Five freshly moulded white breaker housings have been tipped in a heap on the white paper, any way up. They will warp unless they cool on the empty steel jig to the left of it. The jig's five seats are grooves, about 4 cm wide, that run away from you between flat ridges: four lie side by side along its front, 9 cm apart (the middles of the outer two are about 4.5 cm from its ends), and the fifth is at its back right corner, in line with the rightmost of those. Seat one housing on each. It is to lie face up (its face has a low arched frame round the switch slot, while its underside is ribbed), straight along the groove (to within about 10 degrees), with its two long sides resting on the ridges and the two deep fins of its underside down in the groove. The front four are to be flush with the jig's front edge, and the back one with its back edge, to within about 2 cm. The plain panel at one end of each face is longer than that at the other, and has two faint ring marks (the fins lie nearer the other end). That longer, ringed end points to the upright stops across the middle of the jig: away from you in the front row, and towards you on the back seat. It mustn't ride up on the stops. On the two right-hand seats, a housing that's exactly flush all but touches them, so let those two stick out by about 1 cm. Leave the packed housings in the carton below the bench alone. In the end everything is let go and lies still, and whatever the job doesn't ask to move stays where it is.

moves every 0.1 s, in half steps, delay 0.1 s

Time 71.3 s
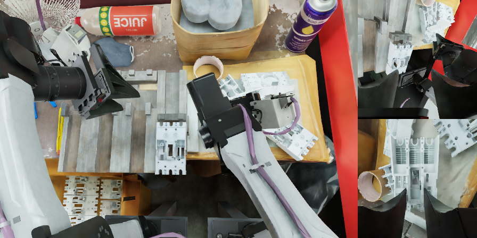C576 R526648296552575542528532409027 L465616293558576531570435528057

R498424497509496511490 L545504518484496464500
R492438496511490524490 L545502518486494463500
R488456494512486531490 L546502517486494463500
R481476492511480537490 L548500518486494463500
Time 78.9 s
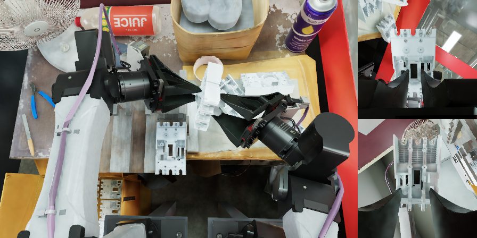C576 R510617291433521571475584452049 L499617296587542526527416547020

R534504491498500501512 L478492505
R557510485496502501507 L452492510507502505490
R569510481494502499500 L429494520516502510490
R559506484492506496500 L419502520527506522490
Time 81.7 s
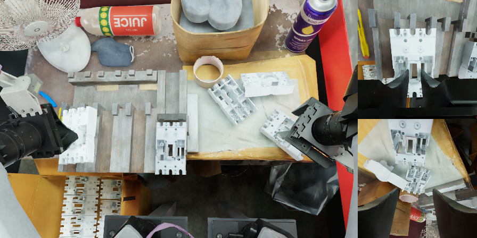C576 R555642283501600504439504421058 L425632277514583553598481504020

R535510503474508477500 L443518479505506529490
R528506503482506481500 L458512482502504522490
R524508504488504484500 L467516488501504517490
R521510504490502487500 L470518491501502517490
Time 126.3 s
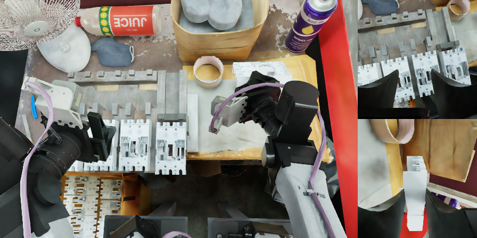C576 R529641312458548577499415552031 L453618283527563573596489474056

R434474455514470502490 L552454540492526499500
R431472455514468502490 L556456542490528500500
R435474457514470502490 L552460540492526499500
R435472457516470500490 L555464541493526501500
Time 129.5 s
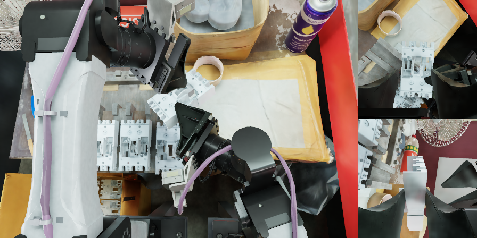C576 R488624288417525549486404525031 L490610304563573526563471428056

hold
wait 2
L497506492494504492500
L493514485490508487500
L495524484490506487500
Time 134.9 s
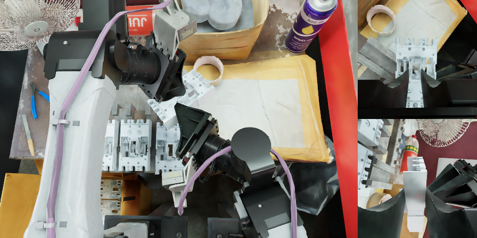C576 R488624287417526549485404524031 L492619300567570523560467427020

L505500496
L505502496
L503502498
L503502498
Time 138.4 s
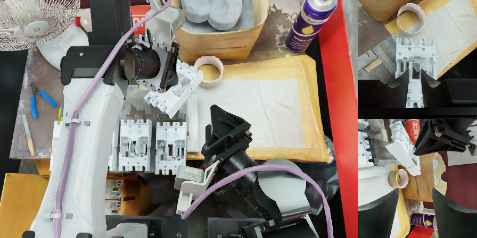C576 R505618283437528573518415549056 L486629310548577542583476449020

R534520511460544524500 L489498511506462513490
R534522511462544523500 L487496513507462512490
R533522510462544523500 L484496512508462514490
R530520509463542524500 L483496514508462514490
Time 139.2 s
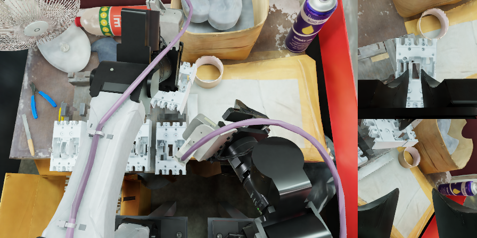C576 R515619287463546581556441559056 L485635314522580555597489477020

R533516507466546524500 L478496515511460514490
R535516506467546523500 L480498516511462514490
R533514507467546523500 L478516515510468513490
R533514507467544523500 L480532513509474511490
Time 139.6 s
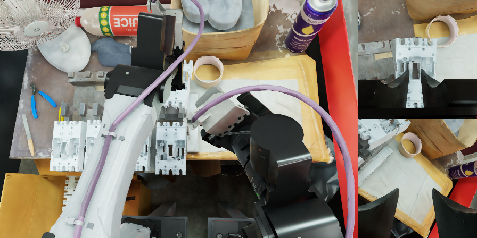C576 R520619289478558579575458552056 L485638316508579561600495493020

R532514505467544523500 L482526506505480509490
R529514505469544525500 L485512504502486506490
R529514505470544524500 L489498509504492505490
R528510506470544524500 L491498507504494505490
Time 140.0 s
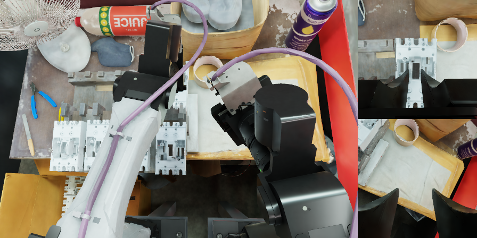C576 R526620291488569571588474540056 L483640316503579561600497498020

R528512503470544524500 L492498509504496505490
R527512505470544524500 L492498509504496505490
R518512501478532517500 L494498505
R514512502480530516500 L497500502
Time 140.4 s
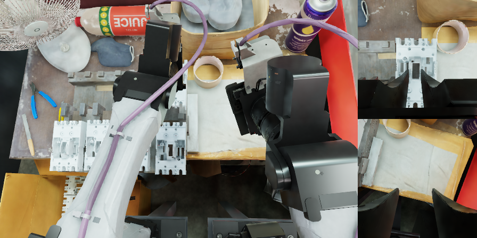C576 R530620292495577563596486524056 L483640316501578562600499500020

R514512499480528516500
R516512500480528516500
R516512500478528515500
R514512499478526515500
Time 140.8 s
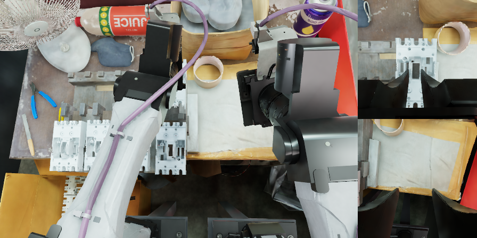C576 R532621293499582557599492513056 L482640316500578562600499500020

R513512500480526516500
R509512498483522514500
R502512496489514511500
R498512494493508508500
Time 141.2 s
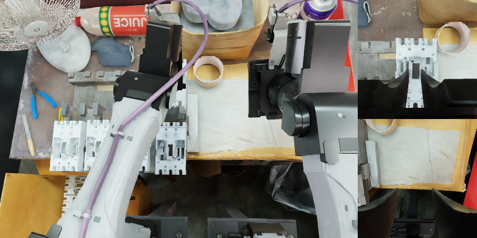C576 R535621294501586551600497502056 L482640316500578562600499500020

R497512492494504505500
R497512492494502505500
R497512492494502505500
R497512492494502505500
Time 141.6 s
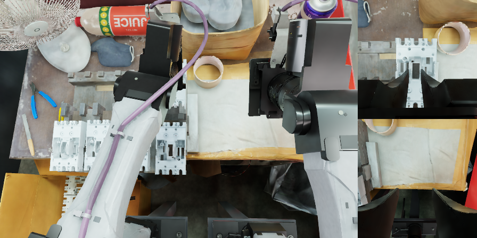C576 R535621294501586551600498501056 L482640316500578562600499500020

R498510494495500504500
R496508495
R498506497
R499506496
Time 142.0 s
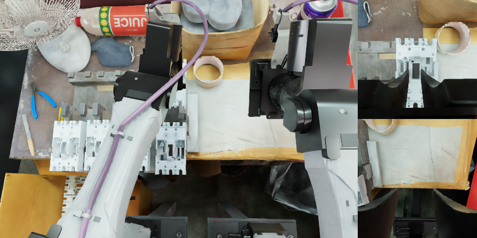C576 R535621293500587550600500501056 L482640316500578562600499500020

R499506496
R500506497
R500506497
R500506497
R500506497
R500504497
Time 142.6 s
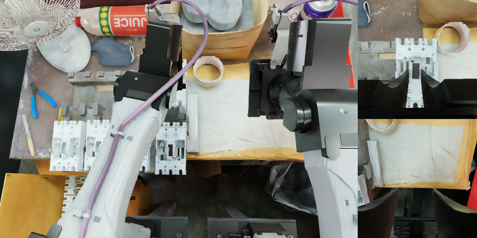C576 R535622293500587549600500501056 L482640316500578562600499500020

hold
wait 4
L499502498502498503490
L495506497502496506490
L493514495502494506490
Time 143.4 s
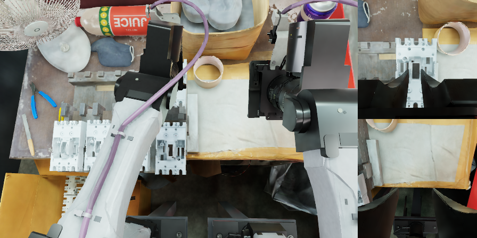C576 R535622293500587549600500501056 L483642316500578562600500500020

L492516499504494505490
L493516501502496503490
L492514499
L493510501
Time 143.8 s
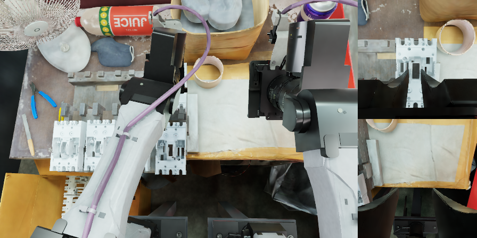C576 R535622293500587549600500501056 L483645316499578563600501501020

L494510505
L493510508
L495512509
L494510505
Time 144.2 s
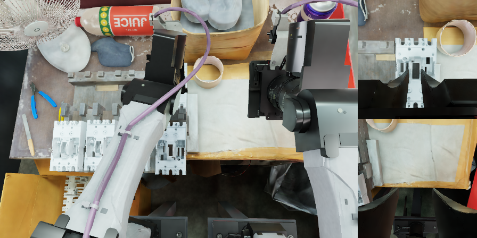C576 R535622293500587549600500501056 L483646317499577563600501501020

L492506503
L494502502
L494502502
L494500502
L494500502
L493500501
L494500502
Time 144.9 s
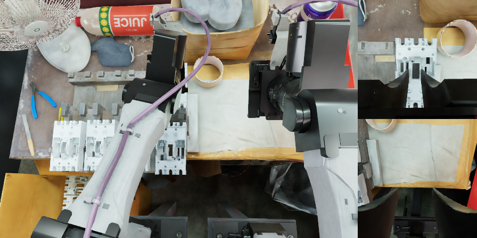C576 R535622293500587549600500501056 L483647317498577563600501501020

L496502501
hold
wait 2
L497500500500500500522
L497500500500500500522
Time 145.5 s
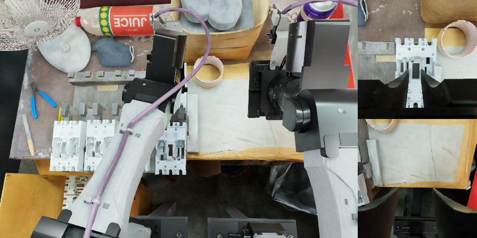C576 R535622293500587549600500501056 L482647317498577563600502502022

L500500500500500500518
hold
hold
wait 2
L502478506500500500516
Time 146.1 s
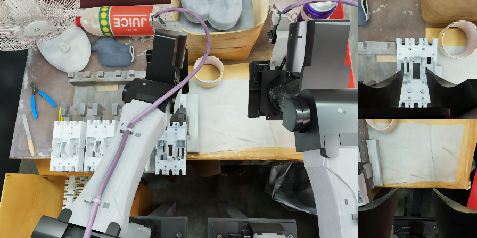C576 R535622293500587549600500501056 L482647317497577563600502502044

L504456512500500500516
L506424513502500499510
L506396521507500499500
L500386500506500498500
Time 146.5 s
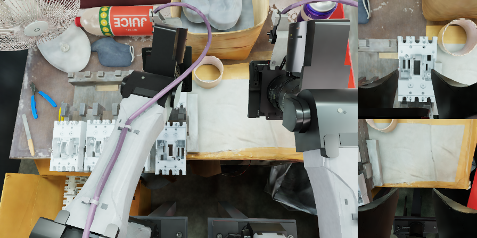C576 R535622293500587549600500501056 L482641317496580560600503502056

L494386479502500496500
L487400457499500496500
L486402447502502493500
L485408443502502493500
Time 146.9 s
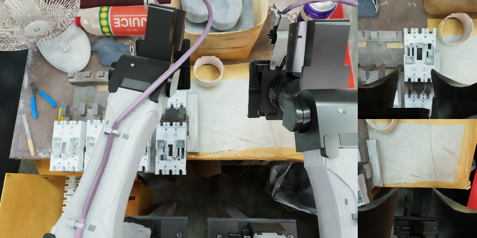C576 R535622293500587549600500501056 L480629308495585553600504502056

L483418437499502493500
L484426434498504491500
L485432436499504493500
L491438456502506493500
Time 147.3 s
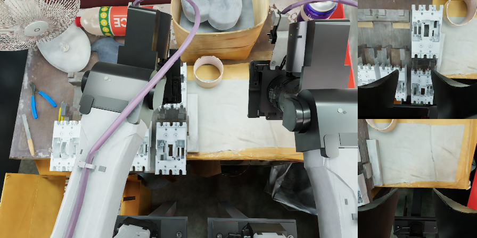C576 R535622293500587549600500501056 L476623297496589546600503503056

L494442464505506493531
L493450465503506495531
L493452462502506496518
L495452468503506495500
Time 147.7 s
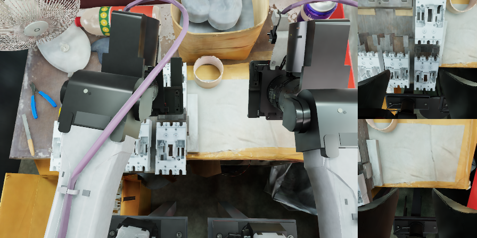C576 R535622293500587549600500501056 L474620291497590543600503502087

L496454475506504495500
L498458478506504495500
L500460480506504495500
L500460480506504495500
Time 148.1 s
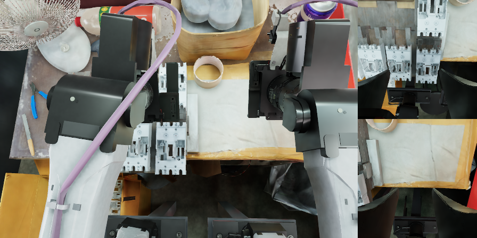C576 R535622293500587549600500501056 L473618288497591541600502502087

L498462481506504495500
L498462481508504497500
L499464486508504497500
L501466489509504495500
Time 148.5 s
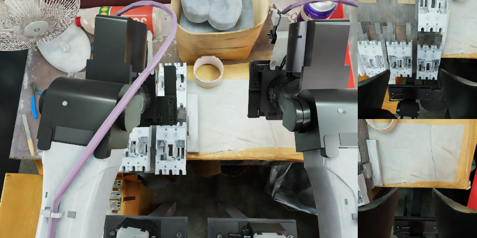C576 R535622293500587549600500501056 L472617286497592539600502502087

L502468493509504495500
L502470493509504495500
L502470493509504498500
L502470493509504498500
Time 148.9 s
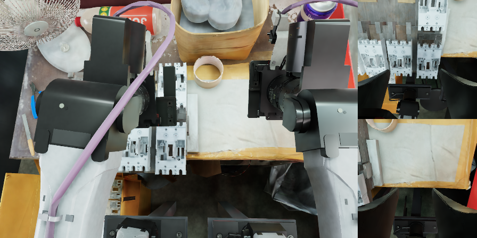C576 R535622293500587549600500501056 L472616286498592540600501502087

L502474496508504497500
L503486498
hold
hold
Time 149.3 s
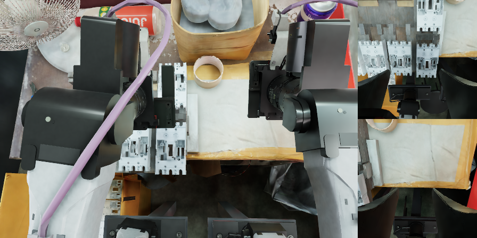C576 R535622293500587549600500501056 L473613285500590544600500500087

hold
hold
hold
hold
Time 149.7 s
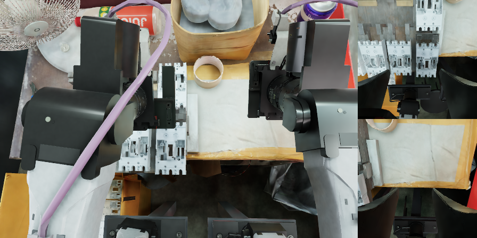C576 R535622293500587549600500501056 L473613285500590543600500500087

hold
hold
hold
hold
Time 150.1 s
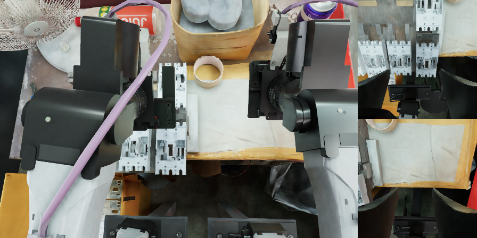C576 R535622293500587549600500501056 L473613285500590543600500500087

hold
hold
hold
hold
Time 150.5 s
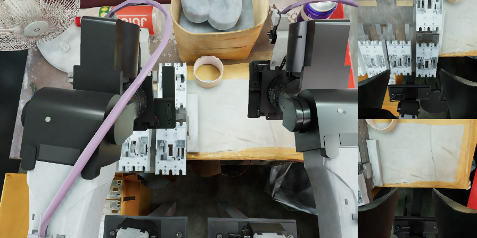C576 R535622293500587549600500501056 L473613285500590543600500500087

done
